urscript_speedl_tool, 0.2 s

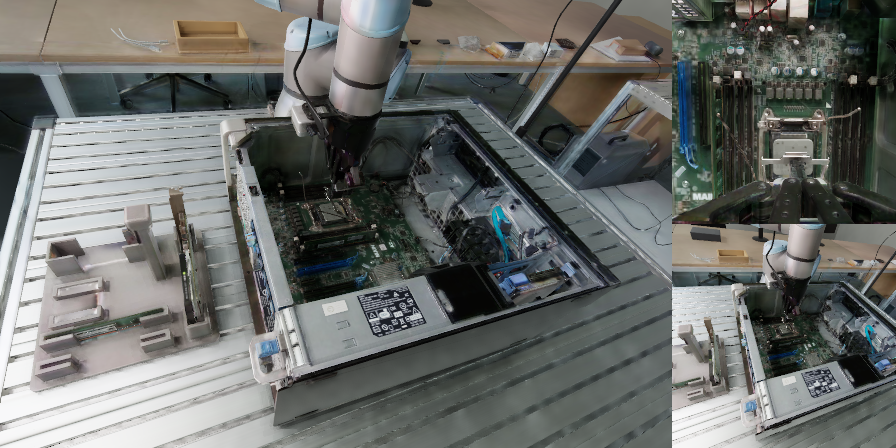R 70 415 446, 0 100 0, -33 0 94, 0. Camera 501, 12 74 66, 99 -17 0

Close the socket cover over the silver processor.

speedl(in_tool([0.021, -0.004, 0.031, 0.00, 0.00, 0.00]), a=5)
rq_move(254)
